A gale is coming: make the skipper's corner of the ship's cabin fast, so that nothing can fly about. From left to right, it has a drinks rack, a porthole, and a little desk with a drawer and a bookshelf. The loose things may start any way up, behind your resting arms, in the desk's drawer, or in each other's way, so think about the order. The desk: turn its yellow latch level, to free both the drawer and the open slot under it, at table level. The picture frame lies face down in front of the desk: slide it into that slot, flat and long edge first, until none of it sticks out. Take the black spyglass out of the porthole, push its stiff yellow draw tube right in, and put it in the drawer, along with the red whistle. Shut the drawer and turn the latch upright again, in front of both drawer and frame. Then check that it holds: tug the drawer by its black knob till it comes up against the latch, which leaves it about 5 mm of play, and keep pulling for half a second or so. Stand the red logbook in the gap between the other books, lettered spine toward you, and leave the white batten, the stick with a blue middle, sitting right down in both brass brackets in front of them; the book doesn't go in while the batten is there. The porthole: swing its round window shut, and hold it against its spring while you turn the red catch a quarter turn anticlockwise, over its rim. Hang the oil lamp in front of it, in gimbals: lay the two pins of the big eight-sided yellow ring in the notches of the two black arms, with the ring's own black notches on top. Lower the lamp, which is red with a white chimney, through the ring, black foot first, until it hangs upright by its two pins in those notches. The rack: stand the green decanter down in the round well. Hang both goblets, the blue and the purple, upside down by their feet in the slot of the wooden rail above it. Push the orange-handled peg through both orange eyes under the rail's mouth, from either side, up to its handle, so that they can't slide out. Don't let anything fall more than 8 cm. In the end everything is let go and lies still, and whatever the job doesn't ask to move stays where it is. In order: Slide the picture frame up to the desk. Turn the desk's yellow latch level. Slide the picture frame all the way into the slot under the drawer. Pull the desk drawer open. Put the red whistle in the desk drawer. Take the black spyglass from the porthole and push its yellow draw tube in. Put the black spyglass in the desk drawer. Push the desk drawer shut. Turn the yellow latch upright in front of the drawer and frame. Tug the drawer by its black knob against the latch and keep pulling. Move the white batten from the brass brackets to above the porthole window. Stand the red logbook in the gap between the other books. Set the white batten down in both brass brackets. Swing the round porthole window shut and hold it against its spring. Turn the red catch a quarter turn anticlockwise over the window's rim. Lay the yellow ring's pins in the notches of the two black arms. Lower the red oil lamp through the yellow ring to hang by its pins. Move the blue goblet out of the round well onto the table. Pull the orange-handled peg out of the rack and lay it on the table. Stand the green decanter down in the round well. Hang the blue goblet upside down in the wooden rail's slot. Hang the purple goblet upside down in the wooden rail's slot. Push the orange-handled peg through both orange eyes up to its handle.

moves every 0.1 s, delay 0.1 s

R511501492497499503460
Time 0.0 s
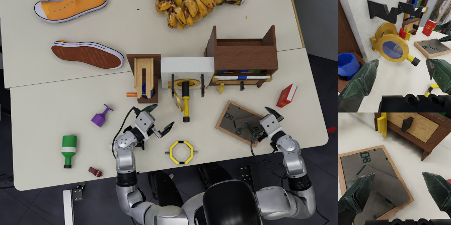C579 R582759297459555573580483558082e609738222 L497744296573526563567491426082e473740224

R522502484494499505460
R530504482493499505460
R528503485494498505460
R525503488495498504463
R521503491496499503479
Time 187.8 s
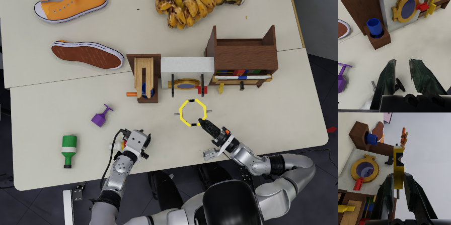C579 R528729289422497563488403480015e606731251 L481741279539553575587504451024e462691210

R495486530491505509490 L489501498501496497500
R496491531492506507490 L494503498
R498494525494505505490 L496503498e498503496
R499500521496504504490 L496503498e498504496
R500504518497504502490 L497506497
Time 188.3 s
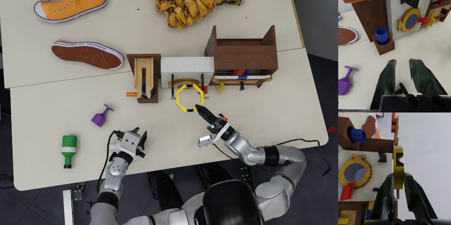C579 R525723299426495567499400492015e600732257 L478738280539546580589503454024e463689210

R499505515498503502490 L497509495497499500500
R499503512499502502490e493506500 L499502499
R499503512499502502490
R500502511499502502490
R500503511
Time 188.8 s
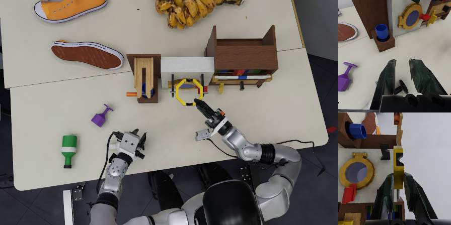C579 R524726304428495570502400496015e598734257 L478740279539548579589502455024e463690210

R500503510499502501490
R500502508
R500498505
R500497504
R500496503
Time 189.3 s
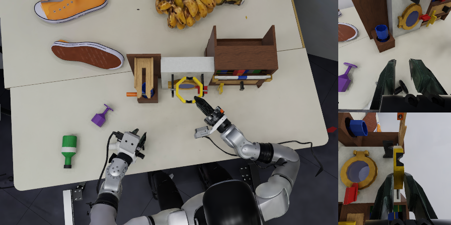C579 R524728306429496571503400497015e597735257 L478740279539548579589502455024e463690210

R500497503
R500497503
R500498503
R500498502
hold
hold
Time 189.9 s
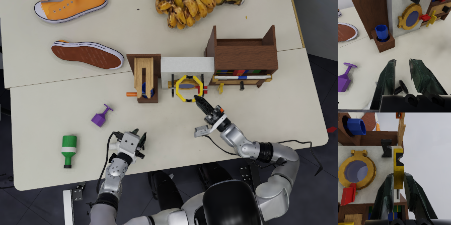C579 R524727306430495571503400497015e597735258 L478740279539548579589502455024e463690210

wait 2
R499501498498497500490
R498501496497494500490
R498504496498494500490
R498506498499497500490
R500510500
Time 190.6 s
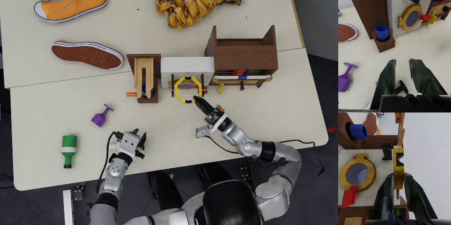C579 R523727306426496567503400498015e598734258 L478740279539548579589502455024e463690210

R501512500
R500510499
R500507499
R501507499
R500508498
